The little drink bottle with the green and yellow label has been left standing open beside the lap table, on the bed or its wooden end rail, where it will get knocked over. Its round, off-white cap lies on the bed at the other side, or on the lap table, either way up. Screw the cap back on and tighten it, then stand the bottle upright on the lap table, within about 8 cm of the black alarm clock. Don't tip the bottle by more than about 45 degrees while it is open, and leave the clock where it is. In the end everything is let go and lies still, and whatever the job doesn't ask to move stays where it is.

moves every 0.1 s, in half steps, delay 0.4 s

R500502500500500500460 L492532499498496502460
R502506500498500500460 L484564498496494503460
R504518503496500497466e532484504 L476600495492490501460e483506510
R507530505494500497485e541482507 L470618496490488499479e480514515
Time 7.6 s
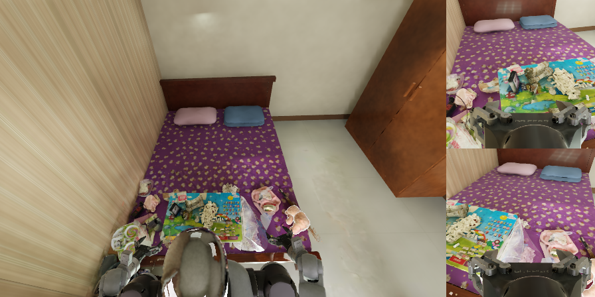C546 R564776353473559576594502533102e567736208 L395775342518558580598500478102e401725193

R507550505488500496495 L469630494488488498491
R513562508488500496500 L464632497490486499500
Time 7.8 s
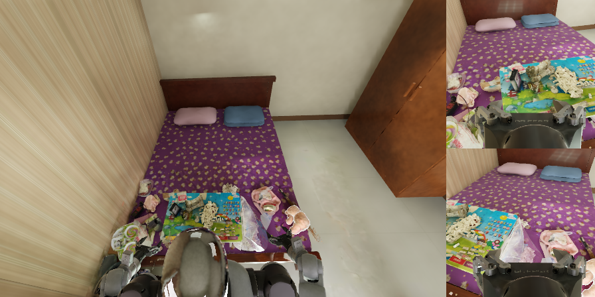C546 R564777353473559576594502533083e568736208 L394778342516558580598501480082e401726194

R518578516488500496500 L466632500490484497500
R524596517487500494500e557508544 L466632500491484495500
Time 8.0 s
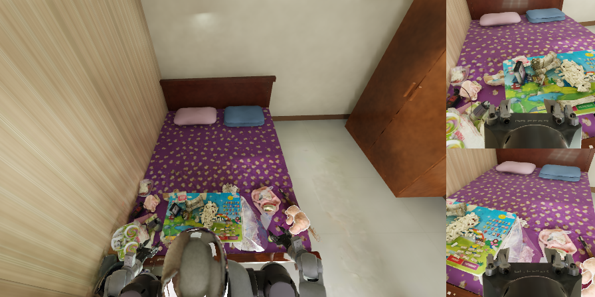C546 R564778354473560575595501532062e570735208 L391789342513560579599501483058e400727195

R525614522485500494500e562508553 L466626502490486497500e493546539
R526626520483498494500 L464622499490486497500e493542541
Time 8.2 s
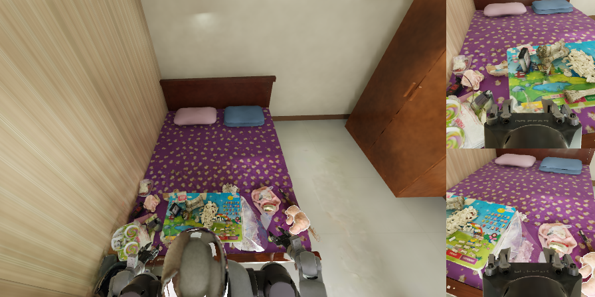C546 R565784354474564573595501532059e574735210 L388801342509563577599500488053e399731197

R529630522482500496500 L469608502492488497500
R531628524484500496500 L471600502492488497500
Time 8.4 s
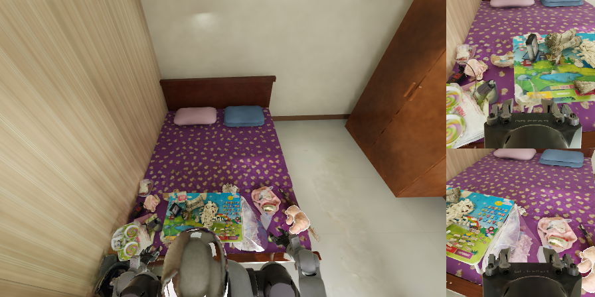C546 R568794357476568570595501532059e579736215 L384817342505566575600498494053e400737202

R531628524487500494500 L475590505492488499500
R531630522487502494500e523530570 L475586507492488499500
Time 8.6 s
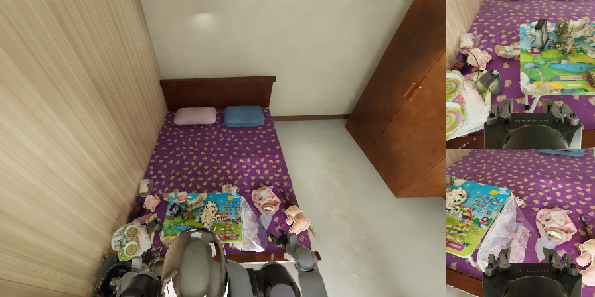C546 R570803358477571566595501532059e583737219 L381826343503567574600498498053e399741205

R529632522486502496500e521532573 L479582509492488499500
R532630520486500496500 L477578509492486501500
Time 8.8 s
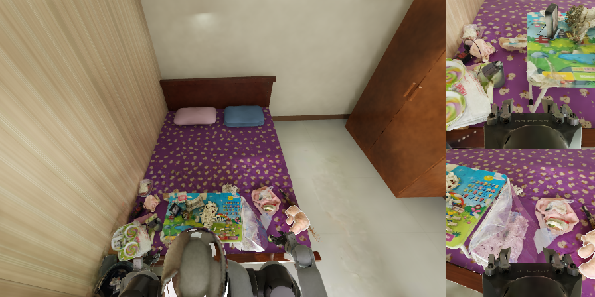C546 R573819361478576561594501533059e587742227 L377839343500569572600496504053e400746210

R534630521488500496500 L478578511490486499500
R532630520488502496500 L480580515490484499500e503534555
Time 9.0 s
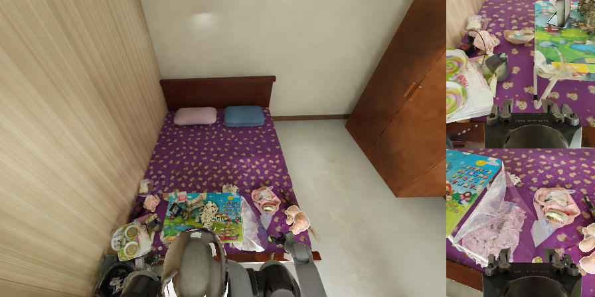C546 R575829363480578559595500532059e588745232 L375845344498571571600497507053e400749213

R532632520488502496500 L475586521486480498500
R528632520488500496500 L477592523482478496500
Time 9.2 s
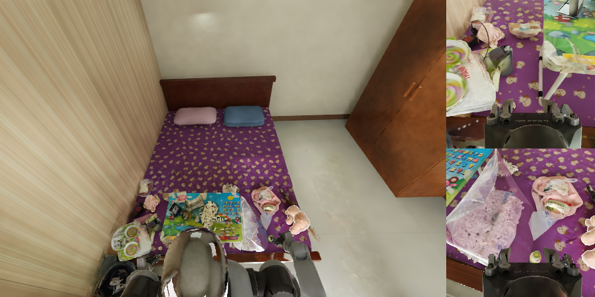C546 R579845366481582554595500532059e590749242 L372855346493573568599497513053e402754219

R528616516490502497500 L473600537477468493500
R524600513492502497500 L474612543469460490500
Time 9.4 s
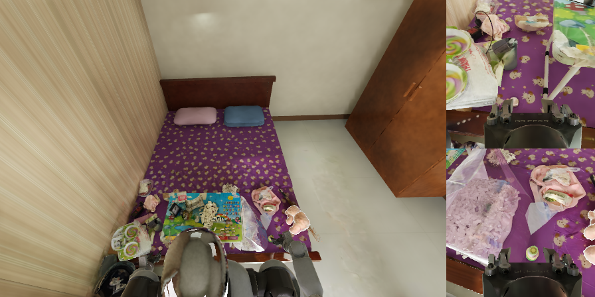C546 R582858368482584552595500532059e589753250 L369862348489575565598497519053e402758225

R516562504494502499500 L482592544473466490500
R508530499 L482574532477472491500e494516622
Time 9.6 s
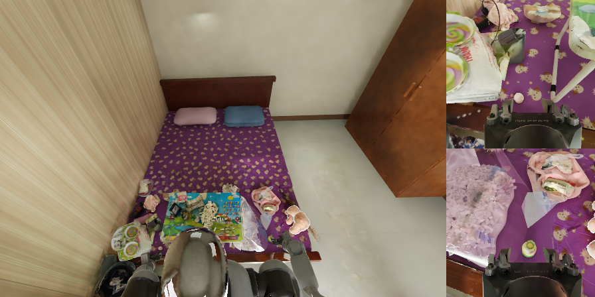C546 R585871371483586549594500533059e587757259 L367871351485579560596498526053e404763234

R504510499 L489544505485484494500e486502563
L497516496494496499500
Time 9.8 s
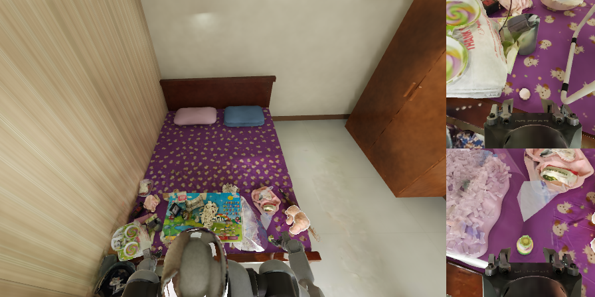C546 R587881373484587547595500532059e584760266 L364882355480585548592498540053e406768247

L502508488
L503504496
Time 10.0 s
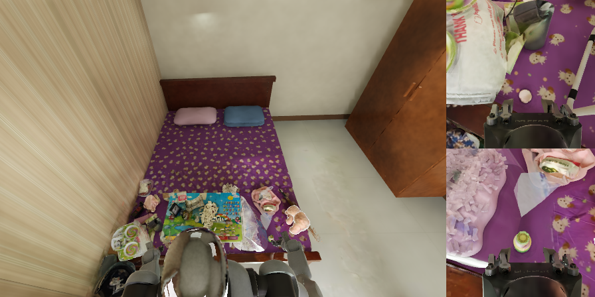C546 R588884373484587546595500532059e583761270 L362889360479589540587498550053e407770259

hold
hold
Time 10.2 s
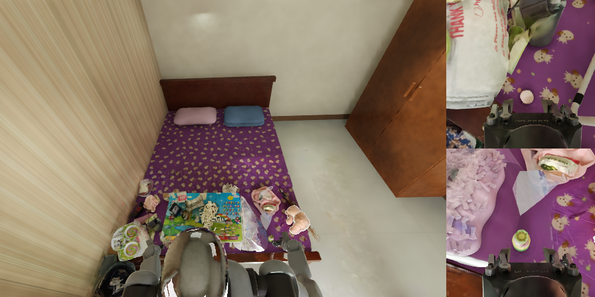C546 R588884373485588546595500531059e583761270 L361890360478590537586499551053e406770263

hold
hold
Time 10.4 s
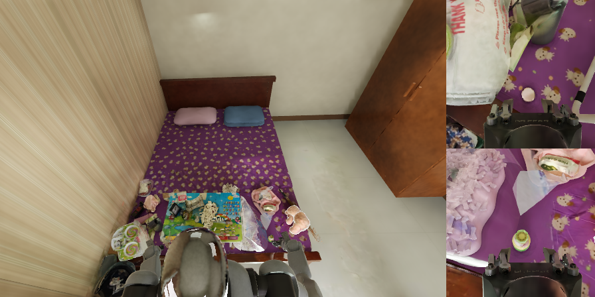C546 R588884373484588546595500532059e583761270 L361891359478590537586500551053e406770262

R493520509498498500500 L499520506502496500493
R485540518498496498500 L498540514504492503493
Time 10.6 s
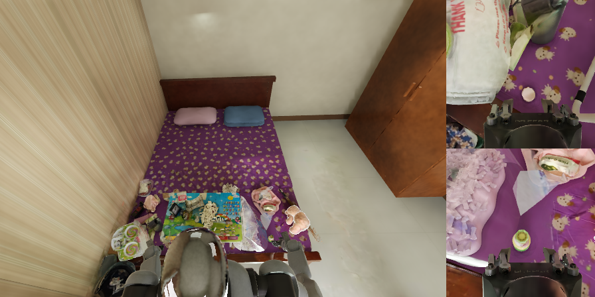C546 R588884373484588546595500532059e583762271 L362891359478590537586500552053e406770263

R480550526498496500500 L500554512502494502500
R485554522496496499500 L499558508500496500500
R492546517 L494548503
R494538513 L490540501
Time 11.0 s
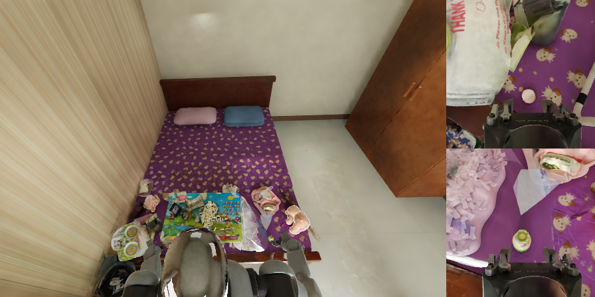C546 R586888375484588545594500533059e581762275 L361894361476589538584499554047e407770267

R499532510 L490532501
R499526508 L494526499
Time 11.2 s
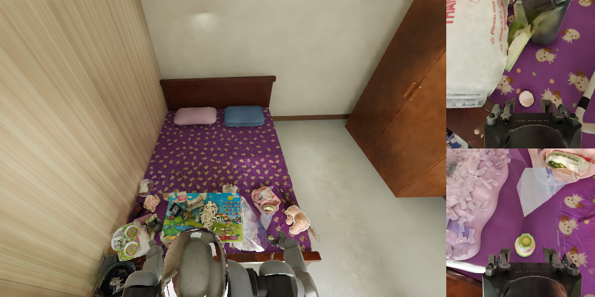C546 R584893377483588544594500535059e578764282 L361900363475589539583499555046e407770273

R502514502 L497516496
R503506496 L497506494
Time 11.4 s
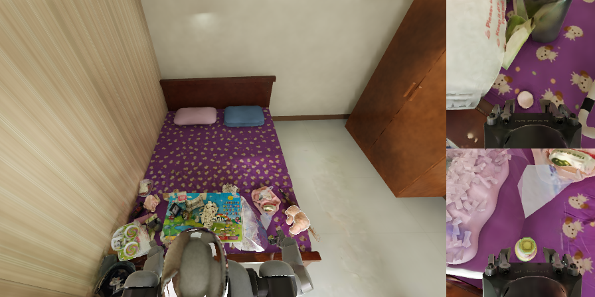C546 R583897379483588544593500536059e575764289 L360903364475589539583499555046e406769279

L499502496
L499502496
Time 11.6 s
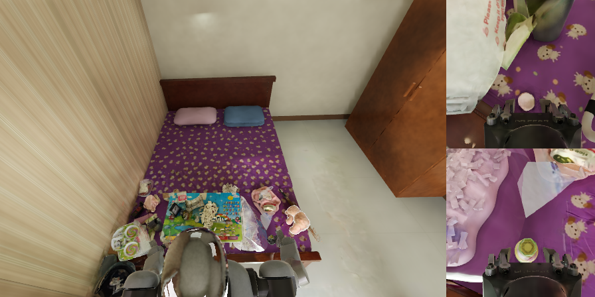C546 R583899381483588544593500536059e573764293 L360906365475589539583499555046e406769283

L499502496
L499502496
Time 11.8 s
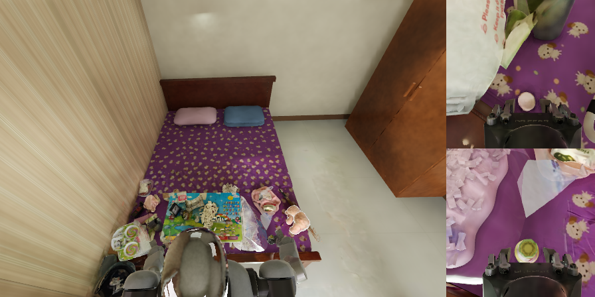C546 R583900380483588543594500535059e572764295 L360906365475589539583499556046e405768285

L499502496
L499502496
L501502496
L501502496
L501502496
L501502496
L501502496
R500500500500500500460 L501502496500500500460
R500500502500500500460 L501502496500500500460
R500500502500500500460 L499502496500500500465
R500500500500500500460 L501502496500500500469
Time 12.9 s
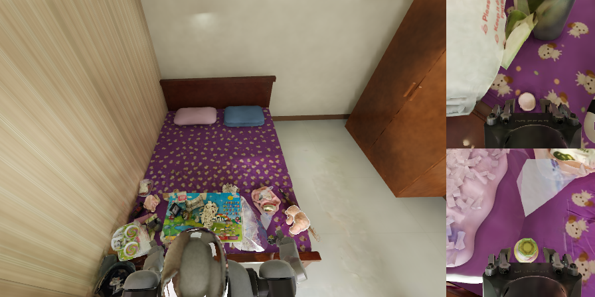C546 R583900380483589543594500535059e572764295 L359906365475589539583499555046e405768285

R498500500500500500460 L501502496500500500469
R498500500500500500460 L501502496500500500469
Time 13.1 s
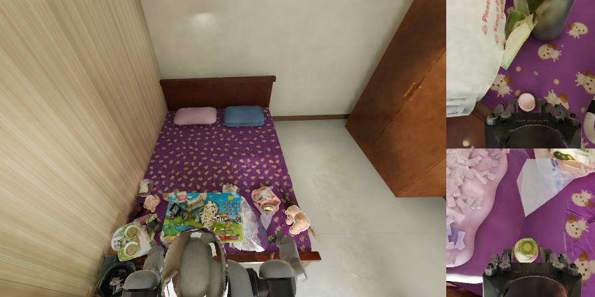C546 R583900380483589543594500535042e572764295 L359906365475589539583499555032e405768285

L501502496
L501502496
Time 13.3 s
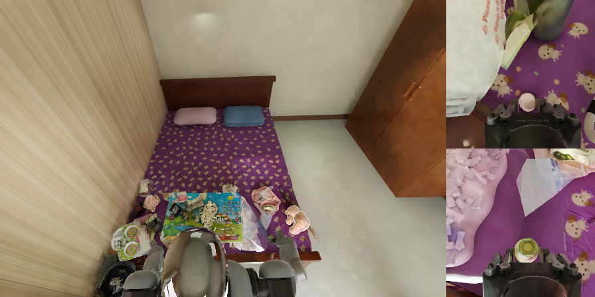C546 R583900380484589543594500535042e572764295 L359906365476589539583499555032e405768285

L501502496
L501502496
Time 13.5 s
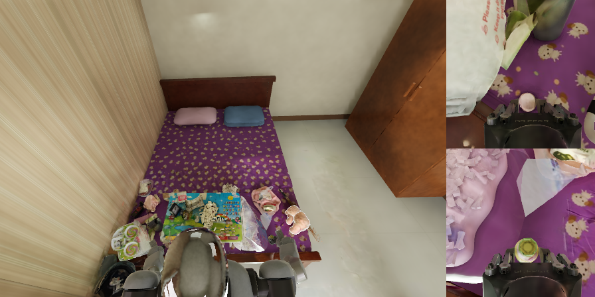C546 R583900380483589543594500535042e572764295 L359906365475589539583499555032e405768285

L501502496
L501502496
L501502496
L501502496
L501502496
L501502496
L501502496
L501502496
L501502496
R502484500 L508476483504506501490
R502466498 L514450472510514499490
R506440499 L524412469518522498490
R504424501 L530380484526526499490
R501412504 L540372475527526497490
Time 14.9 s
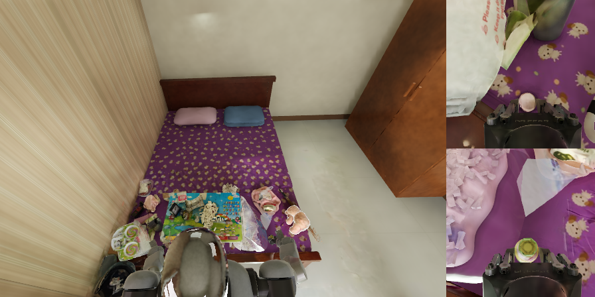C546 R583900380484589543594501535042e574764292 L360906363476589539584499554032e405769278

R499408504 L548374470523526497490
R497402506 L554376473519522496490
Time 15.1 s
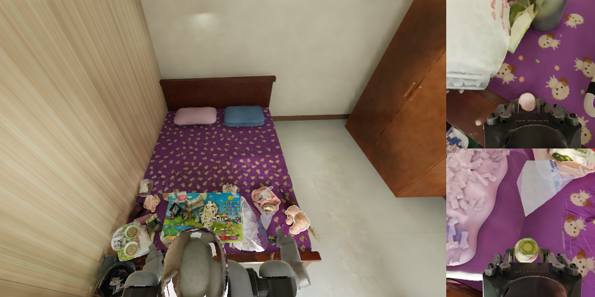C546 R584895378484589542594501534042e577764286 L363900356480588544588496547032e405769263

R497398508504498501490 L562378474517520494490e478442390
R492394513508498503467 L573382479515518494490e480440405
